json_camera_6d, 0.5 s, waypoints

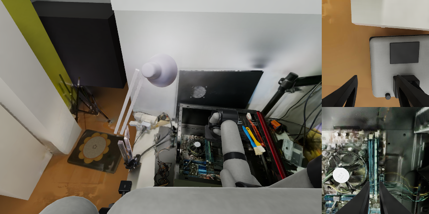R 254 159 784, 4 50 87, 99 9 -10, 13. L -133 419 627, 2 48 88, 100 2 -4, 50. Base. Camera 803, 0 -69 -72
{"right": {"position": [0.254, 0.159, 0.784], "rotation": [0.133, -0.862, 0.489, 0.990, 0.095, -0.104], "gripper": 0.013}, "left": {"position": [-0.133, 0.419, 0.627], "rotation": [0.041, -0.875, 0.482, 0.999, 0.025, -0.039], "gripper": 0.050}, "base": [0.000, 0.000, 0.000]}

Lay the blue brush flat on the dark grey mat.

{"right": {"position": [0.307, 0.114, 0.715], "rotation": [0.035, -0.930, 0.365, 0.999, 0.032, -0.015], "gripper": 0.014}, "left": {"position": [-0.133, 0.419, 0.627], "rotation": [0.040, -0.876, 0.481, 0.999, 0.024, -0.040], "gripper": 0.050}, "base": [0.000, 0.000, 0.000]}
